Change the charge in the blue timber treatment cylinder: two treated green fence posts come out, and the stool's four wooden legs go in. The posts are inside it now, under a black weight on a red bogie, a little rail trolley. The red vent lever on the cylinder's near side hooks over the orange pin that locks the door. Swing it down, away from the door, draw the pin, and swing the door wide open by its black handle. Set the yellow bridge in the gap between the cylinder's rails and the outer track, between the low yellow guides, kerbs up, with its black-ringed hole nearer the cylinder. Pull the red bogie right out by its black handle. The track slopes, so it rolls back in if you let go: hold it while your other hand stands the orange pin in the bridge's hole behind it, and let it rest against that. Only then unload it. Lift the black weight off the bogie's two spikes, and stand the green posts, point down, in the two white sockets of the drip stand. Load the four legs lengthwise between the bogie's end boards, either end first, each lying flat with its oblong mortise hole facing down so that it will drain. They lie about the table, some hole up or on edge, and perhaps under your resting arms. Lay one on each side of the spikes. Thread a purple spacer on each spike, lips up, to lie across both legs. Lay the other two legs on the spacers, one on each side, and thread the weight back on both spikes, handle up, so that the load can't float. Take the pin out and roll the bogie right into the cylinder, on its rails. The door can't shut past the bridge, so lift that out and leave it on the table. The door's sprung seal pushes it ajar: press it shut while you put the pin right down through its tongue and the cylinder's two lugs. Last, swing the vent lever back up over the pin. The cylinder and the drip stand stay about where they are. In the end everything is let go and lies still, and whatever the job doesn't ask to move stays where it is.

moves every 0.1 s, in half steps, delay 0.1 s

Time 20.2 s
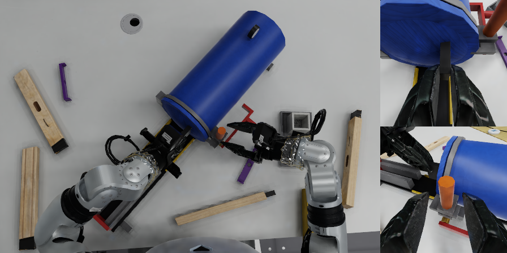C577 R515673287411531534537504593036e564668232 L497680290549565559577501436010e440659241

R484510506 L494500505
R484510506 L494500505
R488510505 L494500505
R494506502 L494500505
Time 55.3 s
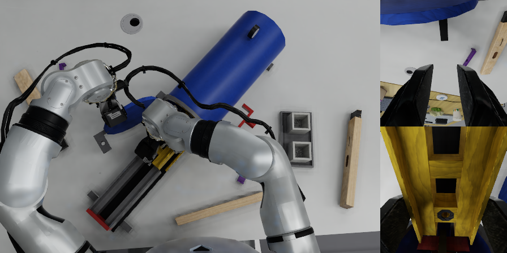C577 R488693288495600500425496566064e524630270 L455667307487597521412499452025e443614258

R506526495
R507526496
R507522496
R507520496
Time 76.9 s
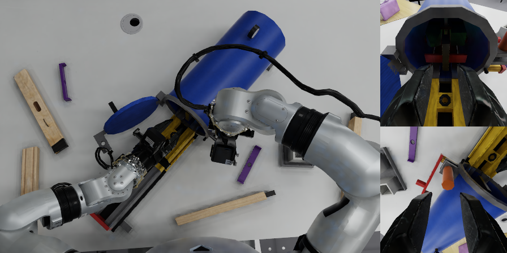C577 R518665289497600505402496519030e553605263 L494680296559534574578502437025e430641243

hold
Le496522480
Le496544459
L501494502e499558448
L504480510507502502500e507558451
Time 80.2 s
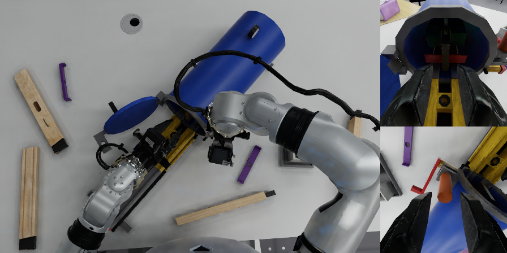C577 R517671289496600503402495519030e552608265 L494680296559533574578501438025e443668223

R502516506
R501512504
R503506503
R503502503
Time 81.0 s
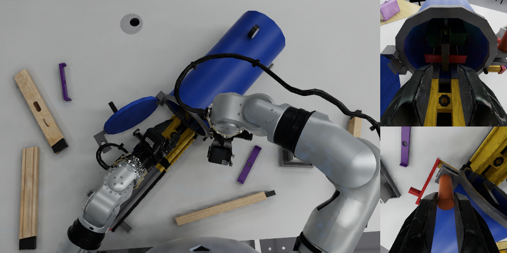C577 R518674289496600504402495519017e551609266 L494680296559533574578501438025e444668223

R501500502502500499490
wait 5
R501484502502498499504 L513504515
R501472502 L522510526
R501466502 L522516531
R501470504 L514516525
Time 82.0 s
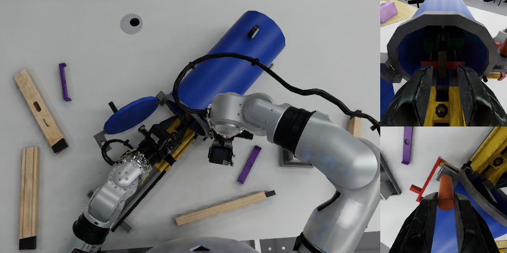C577 R518671289497600505401496517017e551608265 L498680299560532573577500437025e446669226

R501472504 L511512522
R500474503 L510510518
R500474503 L509508516
R500478503 L509506516
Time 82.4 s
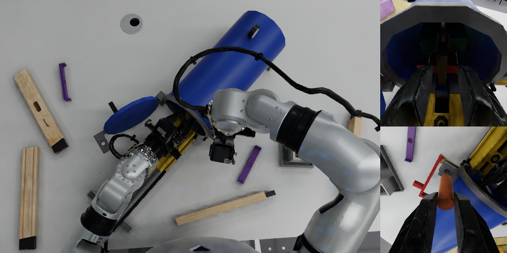C577 R518667290498600505402497517017e552606264 L500682302560533573578500437025e448670229

R497478503 L507504517
R497478503 L507504517
R497478503 L508504515
R498484501 L504502510
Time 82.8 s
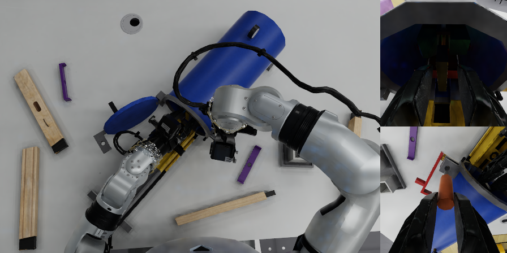C577 R518665290498600505402497518017e552606264 L502683304560533573578500437025e449670231

R498490501 L501500507
R497492500 L500498506501500502494
R496492501 L500496506501500502494
R496492501 L501496504501500502488
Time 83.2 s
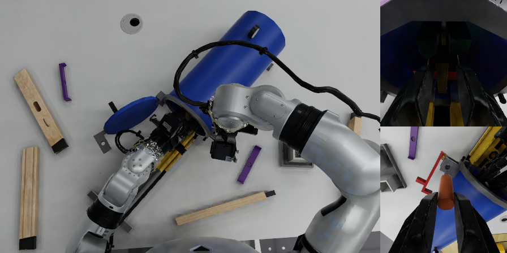C577 R518664290498600505402497518017e552605264 L502684304559533573578500437020e450670231

R496494501 L500498503501500502489
R496494501 L500498503501500502491
R497494500 L500498503501500502493
R496494501 L501498502501500502494
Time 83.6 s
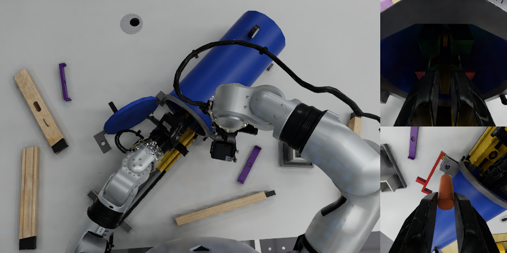C577 R518664290498600505402497518017e552605264 L502684305559533574578501438010e450670232

R497494500 L501498502501500502495
R497494500 L501498502500500500495
R496494501 L501498502500500500504
R496494501
R496494501
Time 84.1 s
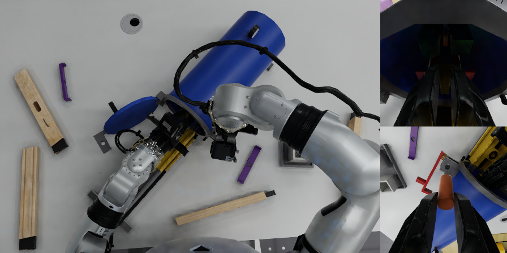C577 R519664290498600505402497518017e552605264 L502684305559533574578501437010e450670232

R496494501
R496494501
R498496501
hold
hold
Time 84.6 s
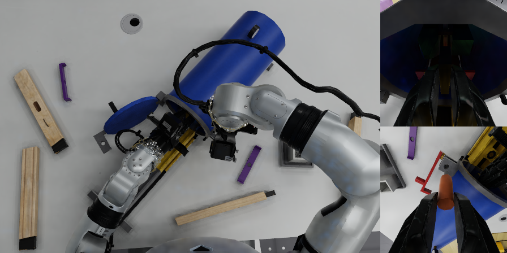C577 R518664290497600505402496518017e552605264 L502684305559533574578501437010e450670231

hold
L481496479498500501500
L462494456497500503500
L466492461
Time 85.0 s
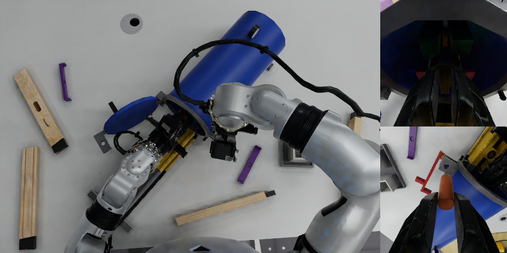C577 R518663290497600505402496518017e552605264 L499684301558535573578502437010e448670229

L463492461497500503500
L456492453497500503500
L464492462
L464490462497500503500
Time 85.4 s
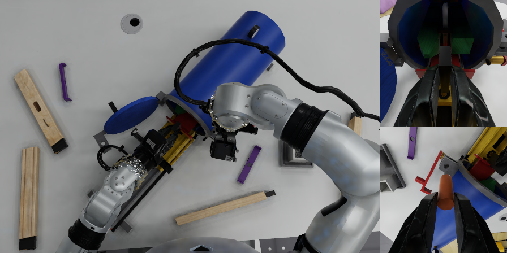C577 R518663290497600505402496518017e552605264 L492683293558538572578502437010e442667220

L456492453495500504500
L464492462
Re493490495 L464492462495500504500
Re493488495 L456492453494500505500
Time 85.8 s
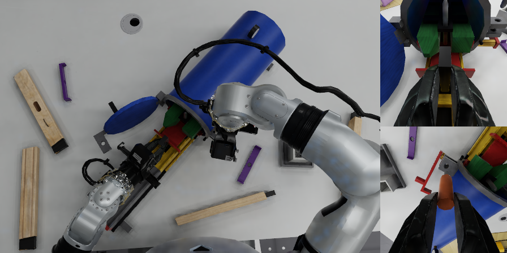C577 R518663290496600506402495518017e552605263 L486683286557542571578502437010e437663212

R502504499 L463492461495500504500
R502506496 L463492461495500504500
R502504499 L456494453494500505500
L464492462497500505500
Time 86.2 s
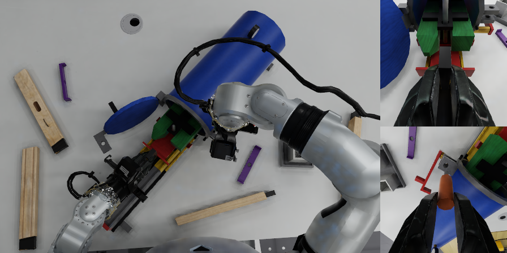C577 R518663290496600506402495518017e551603263 L479683277555547569578501437010e434656204

R502504499 L463492464495500507500
R502504499 L456494453492500507500
R502504499 L463494464495500507500
R502504499 L461492462495500507500e494442466
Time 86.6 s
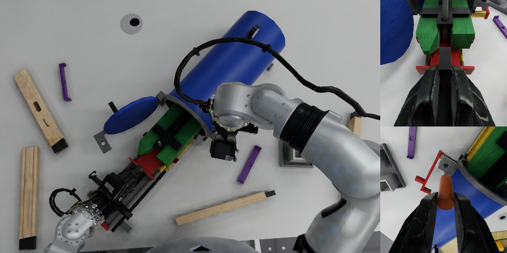C577 R518663290496600505402495518017e551603263 L472683269553552567578502437010e433648196

R502504499 L453494453494500508500e498434459
L461494462495500507500
L460492463495500507500
L453494453494500508500
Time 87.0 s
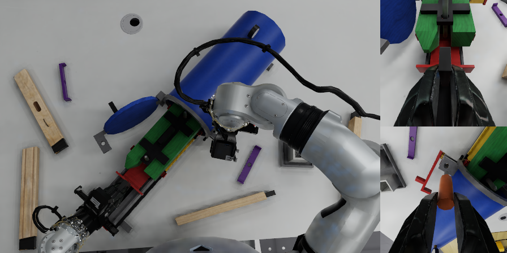C577 R518663290497600505402496518017e551603263 L466682262551556565578502437010e434639189

L461496462494500508500
L457498460492502509500
L451498450491502511500
L457500458492500509500
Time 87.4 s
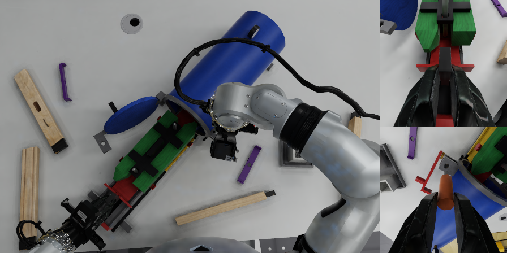C577 R518663290497600505402496518017e551603263 L459681254549561562578502437010e437633184

L456502456491502511500
L448500447489500512500
L456502453491500511500
R498472491500504500500 L464502465492500509500
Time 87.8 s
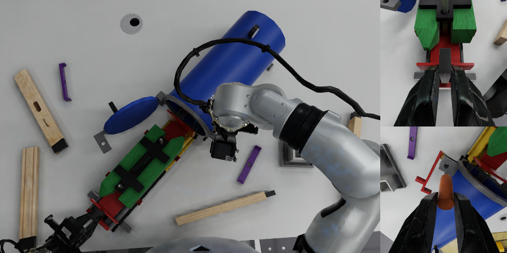C577 R518663290497600505402496518017e551603262 L452681246546566559578502437010e441628180

R498442483 L468502470492500507500e505476496
R497422476498506501500 L464502462491500508500
R487426467497510503500 L465502467491500508500
R477432459497514503500e488454465 L472500471492500507500
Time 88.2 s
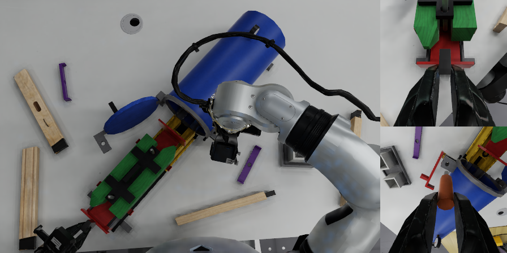C577 R517652287498600506402496521017e551598259 L449681242545569557577503436010e442626179

R472436456497516503500e481452463 L473500473492498507500
R455466465496522501500 L479502479494498505500
R438494475494526500500 L485502486495498504500
R434504486497526500500 L488502489
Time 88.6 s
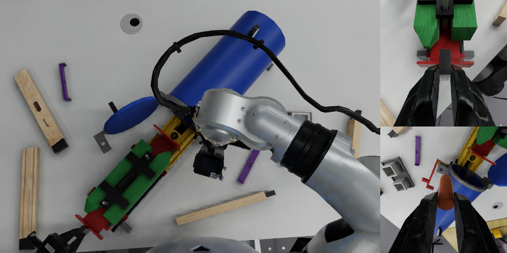C577 R509644279499600505404498530017e545592255 L447681240544570556577502436010e443625178

R441518509500524506500 L489502491
R446536526500522506500 L489502491
R448546535501520504500 L489502491
R460552543503518503500 L489502491
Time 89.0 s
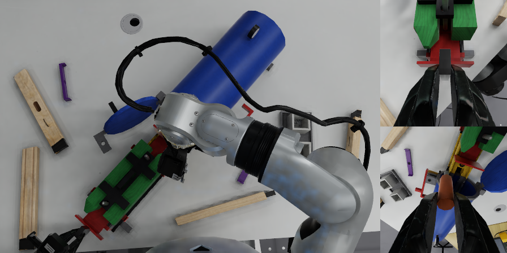C577 R498651281499600505408498539017e535594258 L447681240544570556577502436010e443625178

R473558548503518503500 L489502491
R478562551503516503500 L491502492
R487564546504514502500 L493502495
R495560539507512502500 L496502498
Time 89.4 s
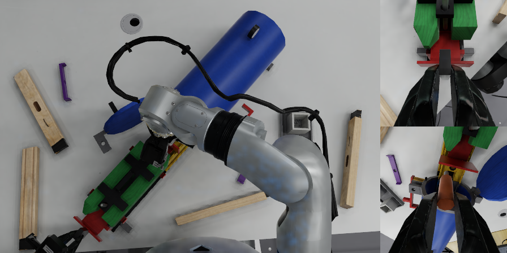C577 R493663286498600503412497547017e528601263 L446681239543571555577502436010e443624178

R501554534506510500500 L496502498
R502544530506508500500 L496502498
R503526524506506500500 L496502498
R505520517 L496502498
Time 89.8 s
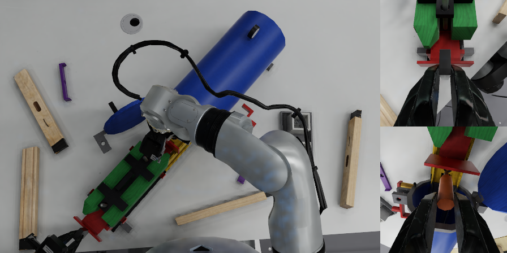C577 R492672289498600504413496550017e525607266 L446681239543571555577502436010e443624178

R503522513
R505524512
R505518512
R506516510
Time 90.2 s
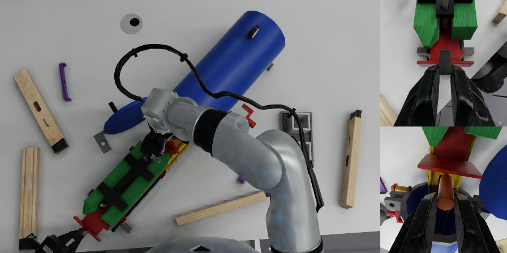C577 R492676290497600504414496550017e524610266 L446681239543571555577502436010e443624178

R506516510
R506516510
R505516509
R505508509
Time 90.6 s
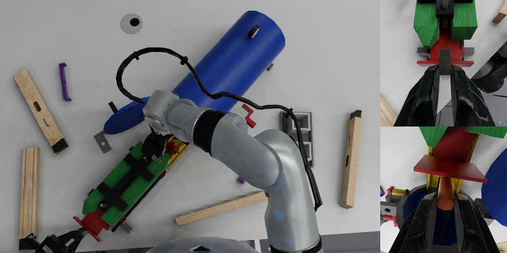C577 R492679290497600504414495550017e524611267 L446681239543571555577502436010e443624178

R506502510
R506500510
R505500509
R505500509
R507500508
R507500508
R507500508
R508498509
R507498508
R507500508
R508500509
R506498510
R505498509
R505498509
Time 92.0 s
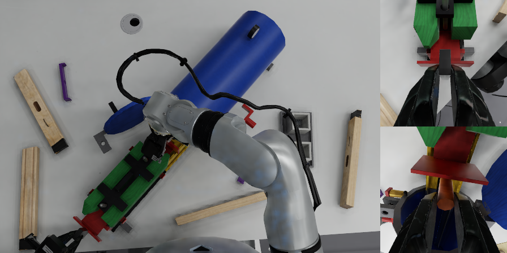C577 R492679290497600505414495550017e524612267 L446681239543571555577502436010e443624178

R507500508
R507500508
R507500508
R507500508
R507500508
R507500508
R507500508
R505498506
R504498505
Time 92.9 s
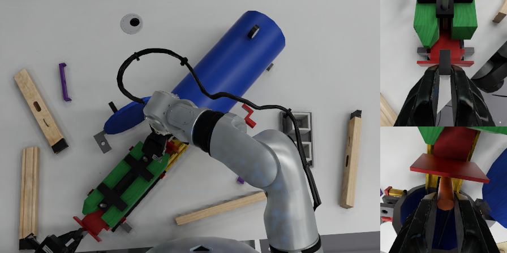C577 R492679290498600506414495550017e524612267 L446681239543571555577502436010e443624178

R503498503
R503498503
R503504503500500503500
R503510503
R501512502501498504500
R500514500
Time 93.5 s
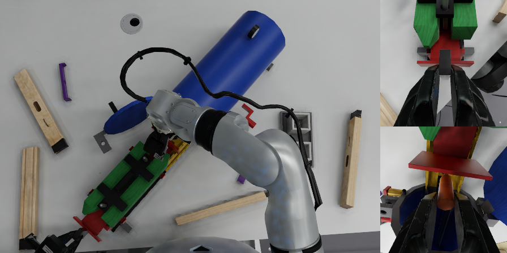C577 R493680291496600506414494551017e525612267 L446681239543571555577502436010e443624178

R500516497
R500516500
R499516498
R497516497
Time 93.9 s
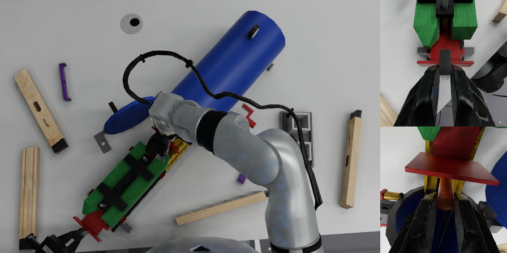C577 R493683291496600506414493550017e525613268 L446681239543571555577502436010e443624178

R497514500
R497516500
R497516500
R497514500
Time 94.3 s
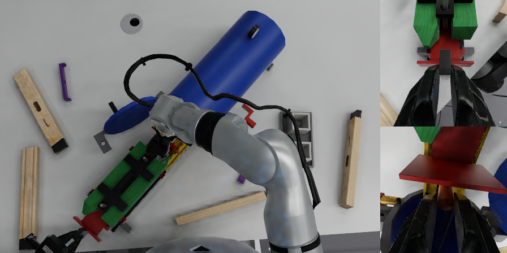C577 R493686291496600506414493550017e524615268 L446681239543571555577502436010e443624178

R497514500
R499514498
R499508498
R497504500
